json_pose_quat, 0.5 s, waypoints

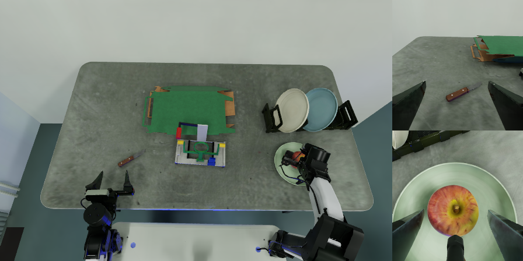R 327 -432 51, 52 -22 -83, -40 -92 0, 88. L 238 310 123, 98 4 -21, 4 -100 1, 88. Camera 15 13 959, 44 -1 -90, 2 -100 2
{"right": {"position": [0.327, -0.432, 0.051], "rotation": [0.060, 0.936, -0.195, 0.288], "gripper": 0.088}, "left": {"position": [0.238, 0.310, 0.123], "rotation": [0.010, -0.779, -0.019, -0.627], "gripper": 0.088}}

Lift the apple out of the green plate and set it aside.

{"right": {"position": [0.331, -0.434, 0.041], "rotation": [0.058, 0.937, -0.192, 0.287], "gripper": 0.052}}
